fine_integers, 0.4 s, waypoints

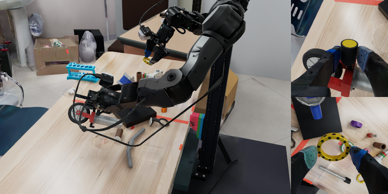R 285 -52 228, 44 21 -88, 64 -76 14, 45. L 397 215 162, 56 -59 -58, -83 -40 -39, 22. Camera -55 1004 776, 27 -79 -55, -95 -32 0
28544,-5248,22802,-28063,-10850,-7742,4544,39714,21518,16162,21241,-16306,13623,2235

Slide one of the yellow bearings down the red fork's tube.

31076,2628,31518,-24293,-15407,-11259,0,39836,18330,19924,20970,-10054,14792,0
